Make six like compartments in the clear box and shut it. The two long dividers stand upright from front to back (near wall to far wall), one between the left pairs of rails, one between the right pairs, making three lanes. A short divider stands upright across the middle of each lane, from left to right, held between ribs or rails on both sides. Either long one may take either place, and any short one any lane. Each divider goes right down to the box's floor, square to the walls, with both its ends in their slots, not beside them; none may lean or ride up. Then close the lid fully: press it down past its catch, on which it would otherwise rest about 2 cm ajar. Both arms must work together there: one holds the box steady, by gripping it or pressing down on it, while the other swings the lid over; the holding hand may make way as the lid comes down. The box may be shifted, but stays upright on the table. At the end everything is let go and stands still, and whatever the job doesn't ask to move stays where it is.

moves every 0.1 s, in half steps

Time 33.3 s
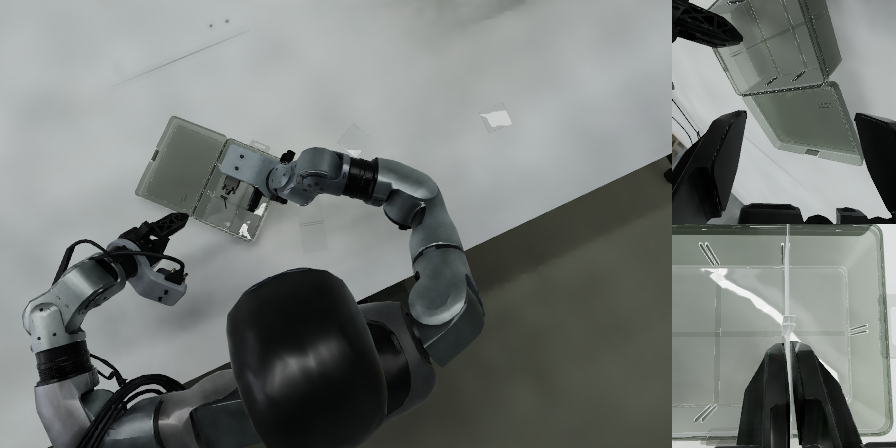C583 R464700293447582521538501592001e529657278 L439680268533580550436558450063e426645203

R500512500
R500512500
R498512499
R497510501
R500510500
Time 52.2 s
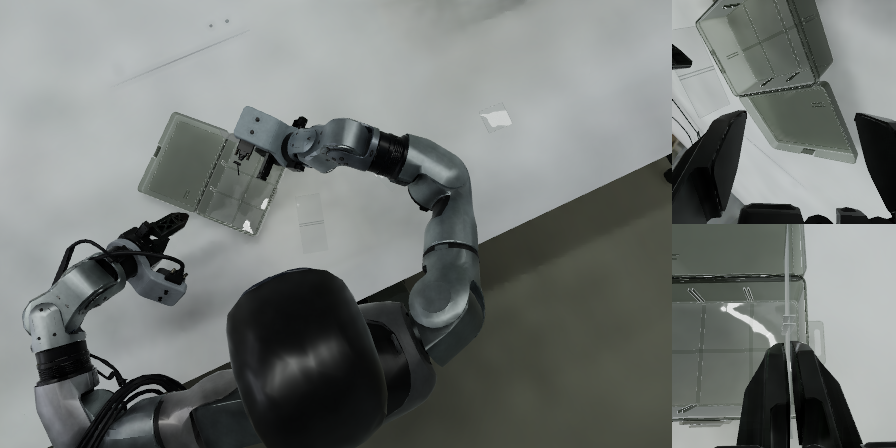C583 R469687306437575522537503593002e537649283 L439680268533580550436558450063e426645203

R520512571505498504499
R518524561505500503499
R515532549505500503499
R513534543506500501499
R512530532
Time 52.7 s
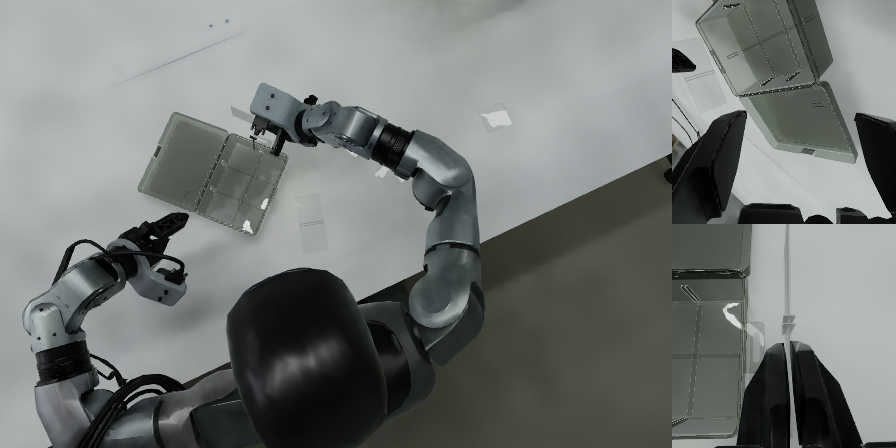C583 R472693316435572523537503593002e538649283 L439680268533580550436558450063e426645203

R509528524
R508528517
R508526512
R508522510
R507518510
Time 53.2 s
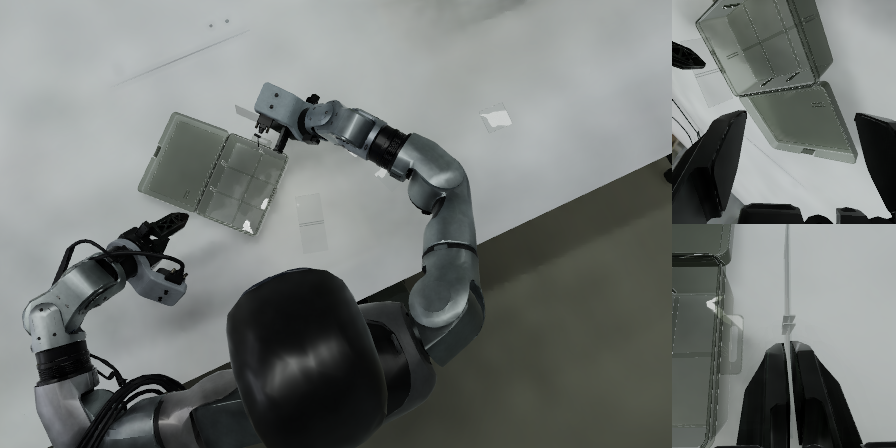C583 R472698319435572524537503593002e537651282 L439680268533580550436558450063e426645203

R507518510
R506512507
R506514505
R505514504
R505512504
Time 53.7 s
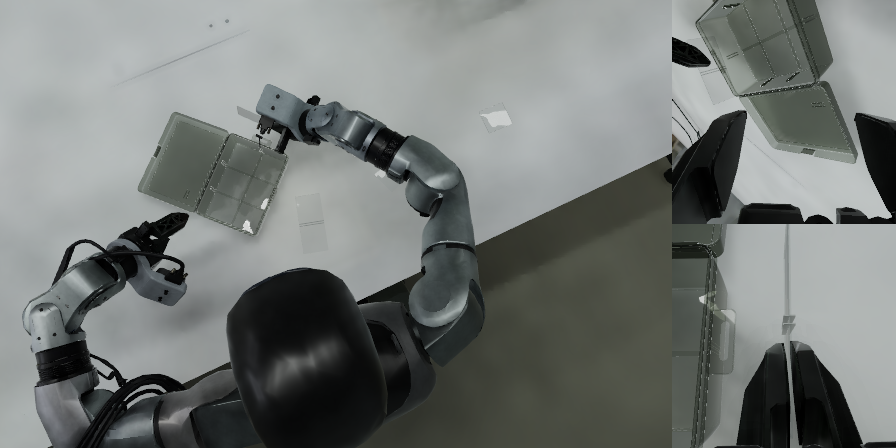C583 R472700319435572524537503593002e536652282 L439680268533580550436558450063e426645203

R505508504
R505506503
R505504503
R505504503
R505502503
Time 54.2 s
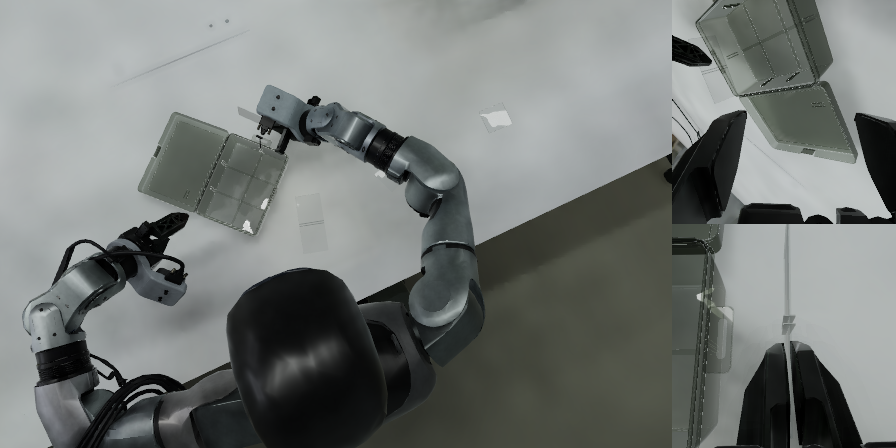C583 R473701319435572524537502593002e536652281 L439680268533580550436558450063e426645203

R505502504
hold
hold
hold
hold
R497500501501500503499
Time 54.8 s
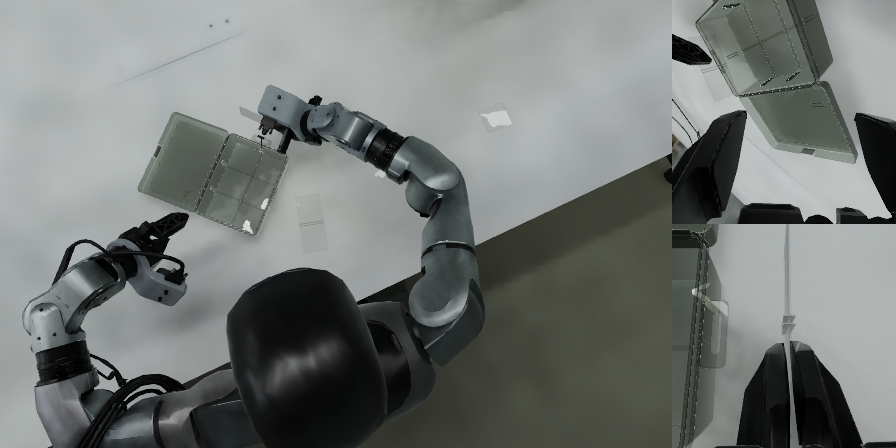C583 R473701320436572525537501593001e536652281 L439680268533580550436558450063e426645203

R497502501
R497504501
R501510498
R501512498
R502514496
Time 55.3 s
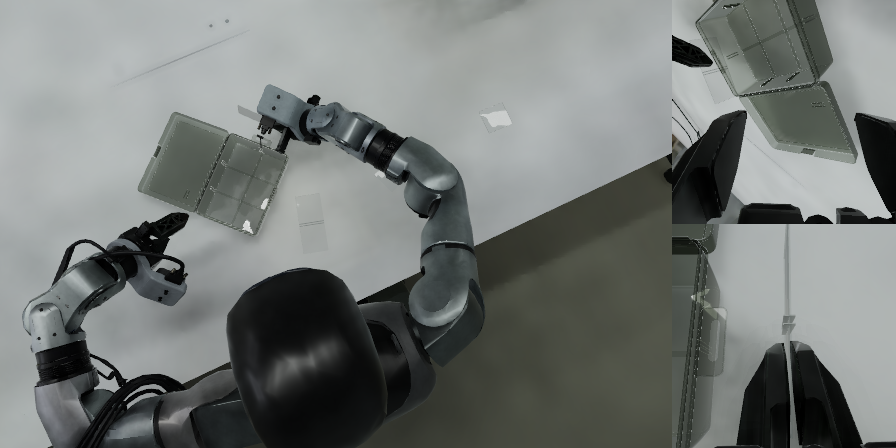C583 R472701320434571525537501593002e536652281 L439680268533580550436558450063e426645203

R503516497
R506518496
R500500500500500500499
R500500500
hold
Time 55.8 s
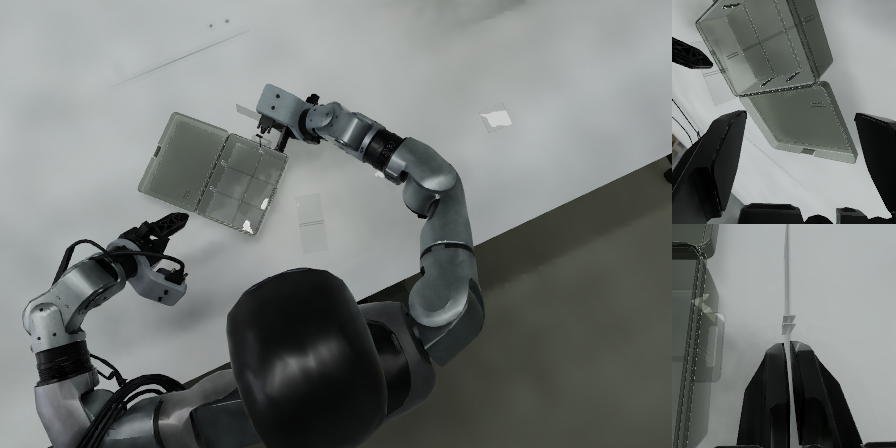C583 R472701321433570526537501593002e535652281 L439680268533580550436558450063e426645203

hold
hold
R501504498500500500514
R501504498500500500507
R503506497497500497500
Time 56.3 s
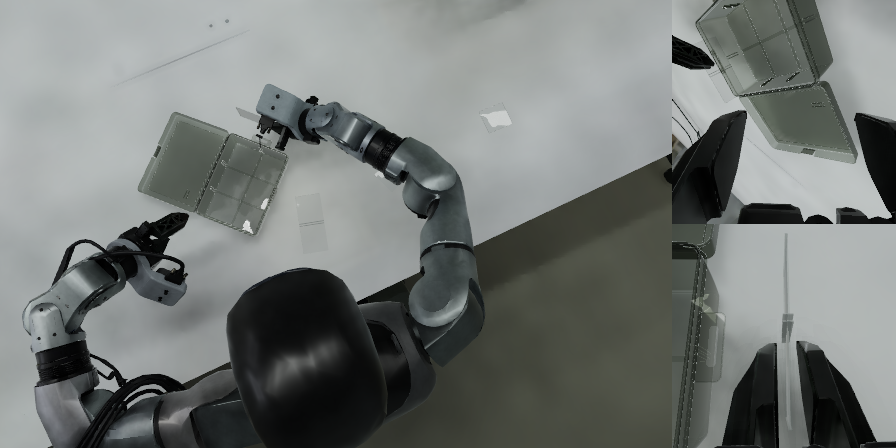C583 R472701321434570526536501593008e535652281 L439680268533580550436558450063e426645203

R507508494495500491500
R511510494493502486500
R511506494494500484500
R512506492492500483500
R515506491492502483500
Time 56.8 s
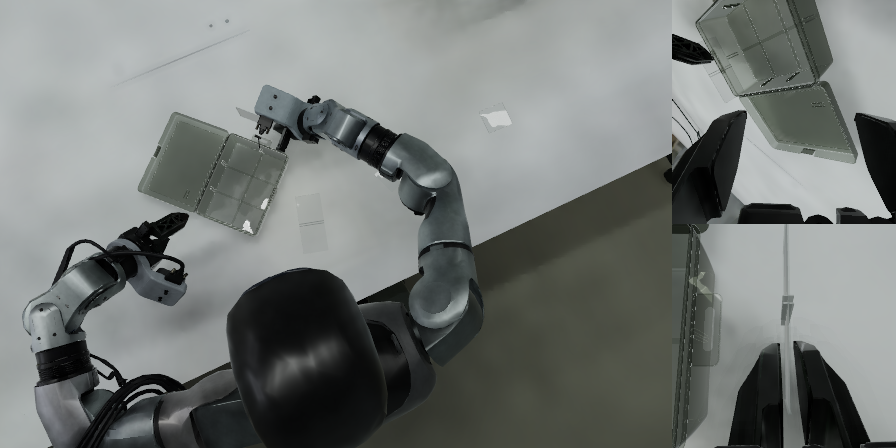C583 R474703320442578523537500593006e533651282 L439680268533580550436558450063e426645203

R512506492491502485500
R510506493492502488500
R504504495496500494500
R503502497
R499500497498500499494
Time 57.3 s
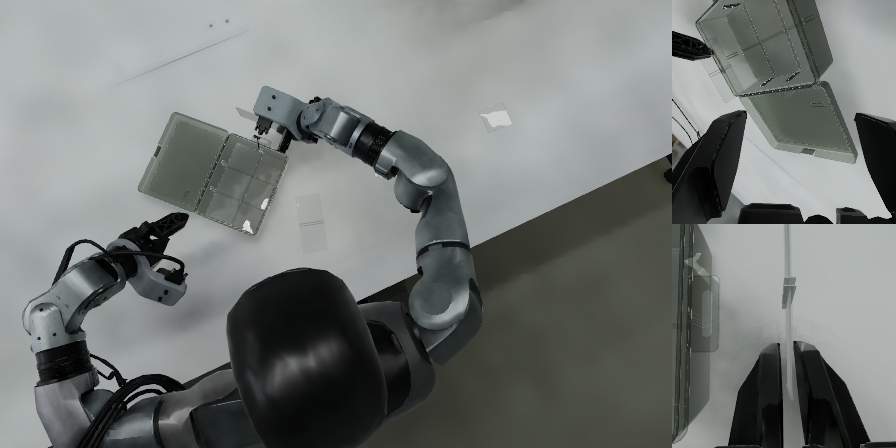C583 R476704319447582521537500593004e531649282 L439680268533580550436558450063e426645203

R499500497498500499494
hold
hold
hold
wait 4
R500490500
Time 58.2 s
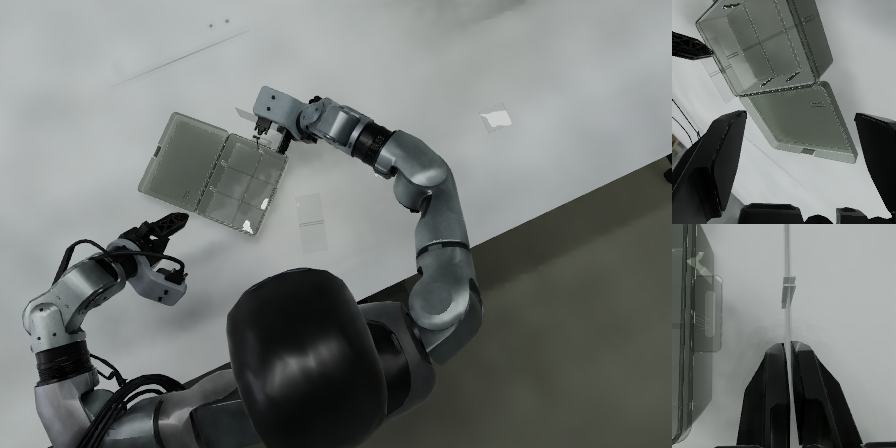C583 R476704319448583521537501593002e532649283 L439680268533580550436558450063e426645203

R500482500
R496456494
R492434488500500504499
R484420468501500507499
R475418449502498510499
